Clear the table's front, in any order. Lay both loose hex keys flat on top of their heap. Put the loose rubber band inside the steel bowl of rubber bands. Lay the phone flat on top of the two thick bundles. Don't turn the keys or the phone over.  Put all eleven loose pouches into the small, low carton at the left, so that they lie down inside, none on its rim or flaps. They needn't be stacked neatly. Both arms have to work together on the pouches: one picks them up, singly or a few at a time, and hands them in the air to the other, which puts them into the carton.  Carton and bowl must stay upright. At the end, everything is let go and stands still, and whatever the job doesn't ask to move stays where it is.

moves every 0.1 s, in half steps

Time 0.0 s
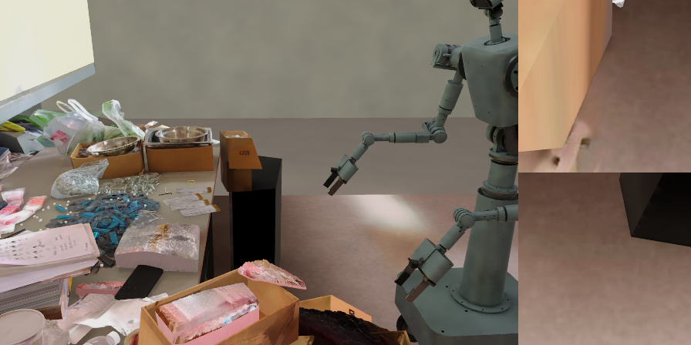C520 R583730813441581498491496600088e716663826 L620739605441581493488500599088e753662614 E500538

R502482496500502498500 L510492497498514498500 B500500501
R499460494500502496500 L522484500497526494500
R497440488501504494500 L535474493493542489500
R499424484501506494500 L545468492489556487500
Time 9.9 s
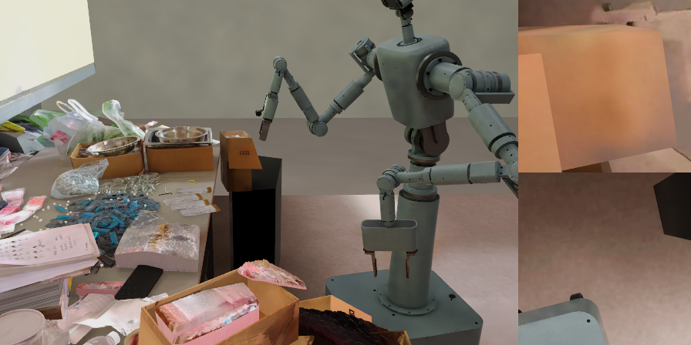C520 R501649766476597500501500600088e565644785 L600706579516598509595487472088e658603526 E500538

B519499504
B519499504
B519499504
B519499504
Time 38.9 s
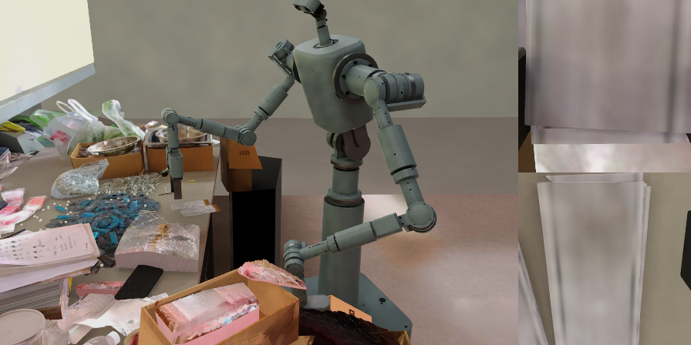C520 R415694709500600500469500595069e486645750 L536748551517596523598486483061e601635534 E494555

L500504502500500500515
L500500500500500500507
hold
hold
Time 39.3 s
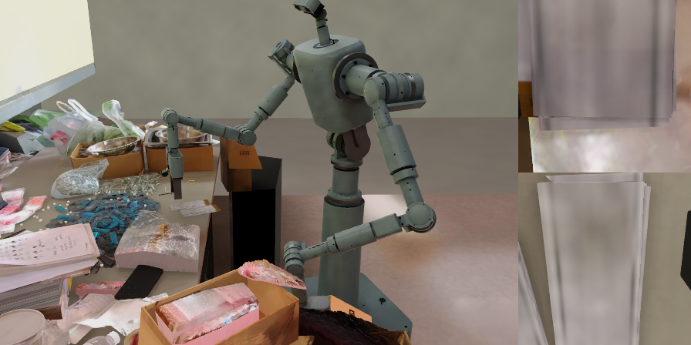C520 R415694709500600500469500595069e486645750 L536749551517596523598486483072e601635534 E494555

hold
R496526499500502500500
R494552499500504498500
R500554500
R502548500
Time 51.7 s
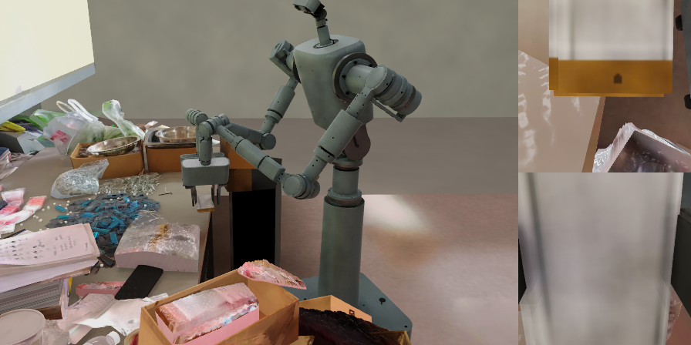C520 R447687677500600499598500519057e505644731 L450678655493594533598501519081e526635586 E494555

L495498505
hold
hold
L499522506500502498500
L499546514500504498500
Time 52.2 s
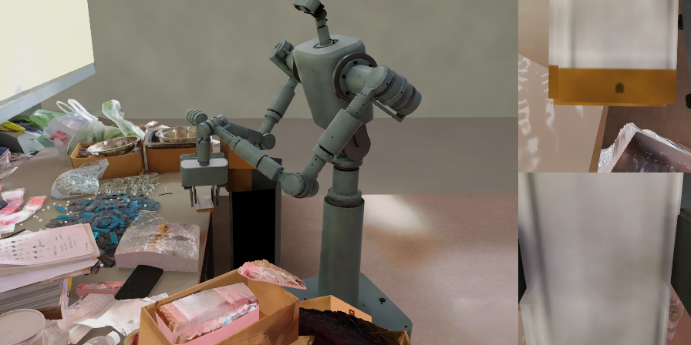C520 R447687677500600499598500518057e505644731 L449681656494594533598500517081e525634587 E494555

L499550514
L501548515
L500526508500500500463
L501508502500500500463
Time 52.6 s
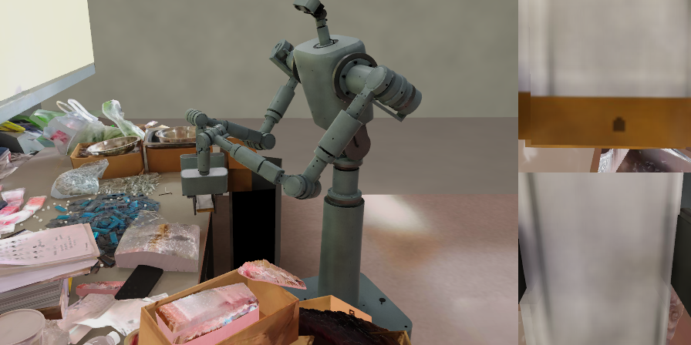C520 R447687677500600499598500517057e505643731 L449689658495594533599500517061e526636589 E494555

L500502500500500500480
L500500500500500500488
L500500500500500500488
L500500500500500500488
R500498500500498500518
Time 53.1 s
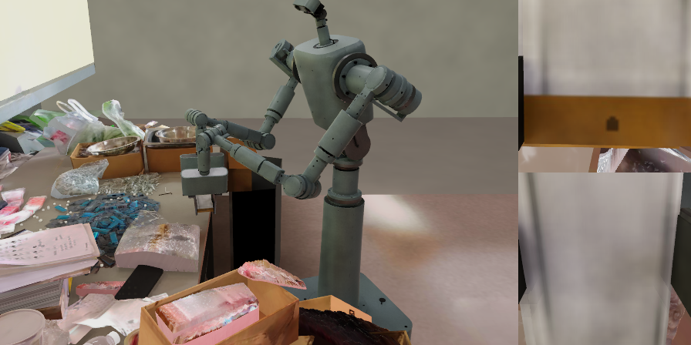C520 R447687677500600499598500518061e504643731 L449689658495594533599500517057e526636589 E494555

R500500502500498500518
R500480500500502500508
R500458500e466496513
R491466520500488502481e455506534 L514500477
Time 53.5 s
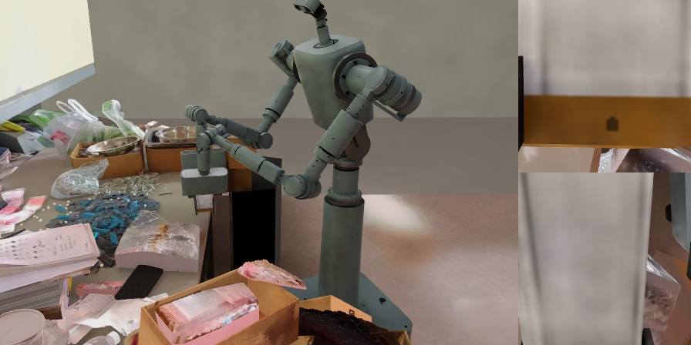C520 R447682677501600499598499520068e501643733 L450688658494594533599500517057e527637587 E494555

R480484549501474502481 L526500453
R479500571500464500493 L551504422
R476508583500454502500 L572504404
R472514592501452502500 L584506397
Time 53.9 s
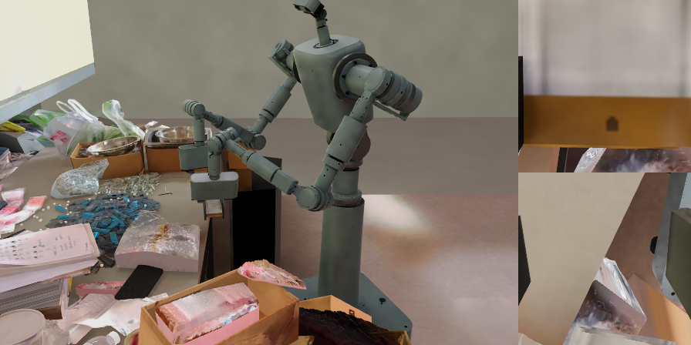C520 R442681692500600499587500549056e495648746 L461688643494594534599501516057e538641575 E494555

R472514590502454500500 L588506398
R472514592500454500500 L590510396
R474514591500454500500 L592514398500502498490
R474514593502454500500 L594520399497510495490
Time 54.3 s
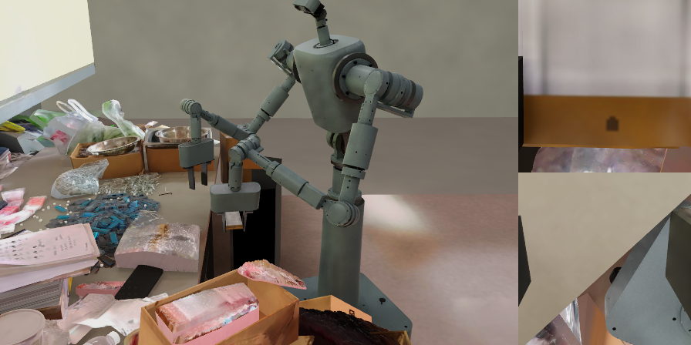C520 R437684710500600499564501577056e489652763 L480690622495594534599500514057e557645558 E494555

R474512593502454500500 L594524399496514493490
R474512592500454500500 L591528400496516493490
R474512591500454500500 L593532403494516492490
R474512591502454500500 L595532403494516492490
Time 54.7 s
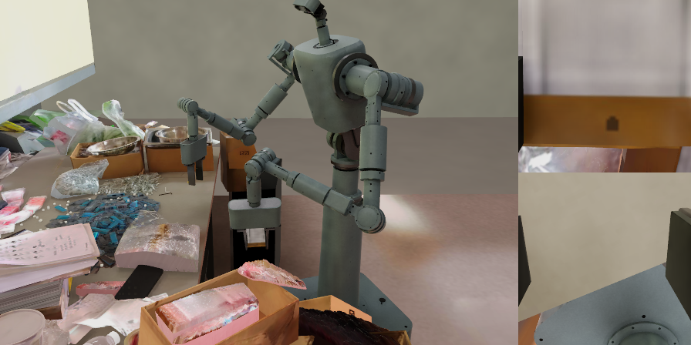C520 R432687728501600499533501594056e485652781 L499696601504595530600495502057e573641544 E494555

R474514593502452500500e496498579 L595532403496516493490
R474514593502452500500e500496578 L595532401496516491490
R476512591500454500500 L595532401494516490490
R474512593500454500500 L589538402494516492490
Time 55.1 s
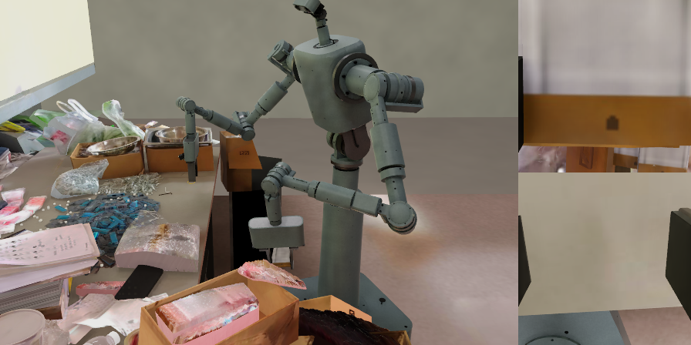C520 R427689744501600499500501600056e485651796 L516702583512596526599490490057e588634533 E494555

R474512593502454500500 L585546401494518492490
R476512593502454500500 L566566403497510495490
R476512591500454500500 L547582404
R477512589500456500500 L535596414
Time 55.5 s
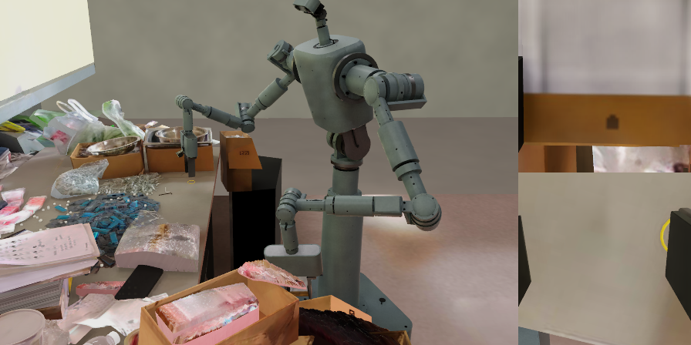C520 R421691765499600499461501592056e485647815 L530717561516596523598488482057e601627527 E494555

R479512588502456500500 L525602422
R484508566502468500500 L520600451
R489506547502480500500 L520598476
R494502523500488500500 L516578492
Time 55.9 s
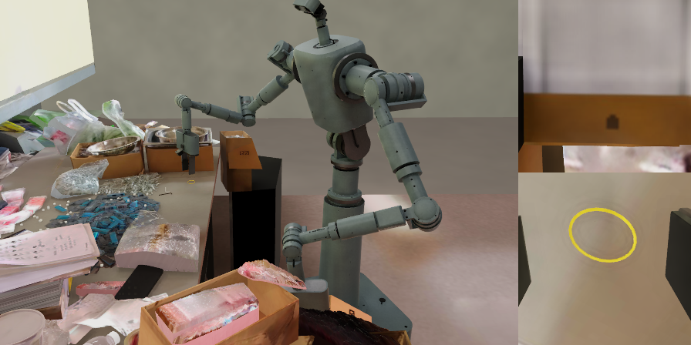C520 R418693777499600499442500581056e485643825 L534737550517596523598487483057e602630530 E494555

R500500508 L513558497
L506544501
L503538503
L500522502500500498516
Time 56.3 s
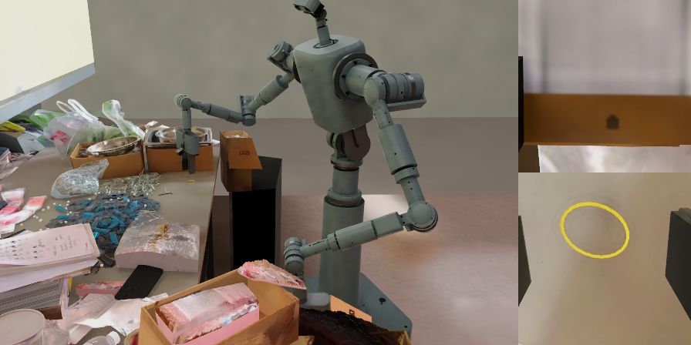C520 R418693777499600499441500581056e486642826 L536747551517596523598486483061e601634533 E494555

L500506502500500498516
L498500500500500500506
hold
hold
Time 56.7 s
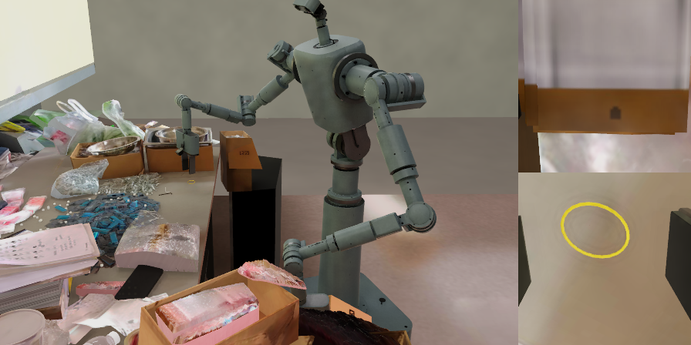C520 R418693777499600499441500581056e486642826 L535747551518596523598486483072e601634533 E494555

hold
R500504500500488500500 L497474503
R500506500500476500500 L495450505
R501510502500462500500 L488424505
R503512503502450500500 L486408505
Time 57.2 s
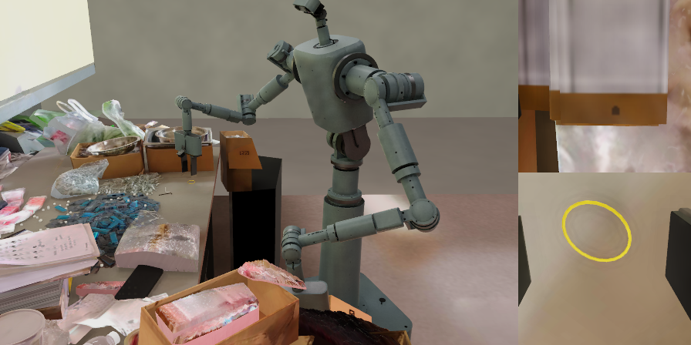C520 R418695777500600499424500565056e486641828 L534735553518595524597486483072e602631530 E494555

R503514505502446499500 L486398515
R503514503500442500500 L488394524
R503514503500442500500 L472396541
R503514505502444500500 L454400555
